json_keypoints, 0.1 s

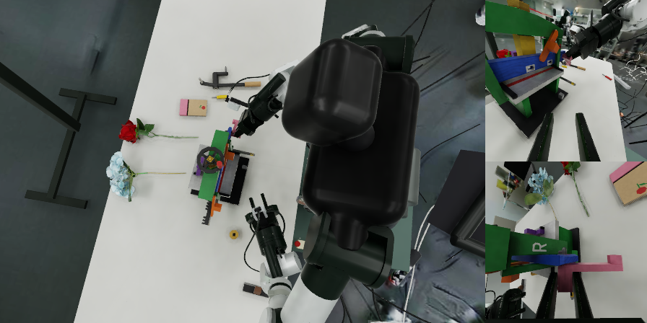R 286 -116 148, 52 54 -67, -1 -77 -64, 20. L 168 106 123, 47 -85 -26, -84 -52 17, 30. Camera 198 234 1250, 5 -22 -97, -98 -22 0
{"right": {"points": [224.0, -180.6, 227.9, 286.1, -100.5, 160.6, 285.6, -131.3, 135.3]}, "left": {"points": [111.9, 207.8, 154.4, 146.9, 93.3, 127.5, 189.2, 119.4, 119.1]}}

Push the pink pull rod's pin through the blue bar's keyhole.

{"right": {"points": [223.6, -194.0, 215.5, 284.9, -110.7, 153.8, 284.9, -124.1, 139.0]}, "left": {"points": [112.0, 207.6, 154.4, 146.9, 93.2, 127.5, 189.3, 119.2, 119.1]}}
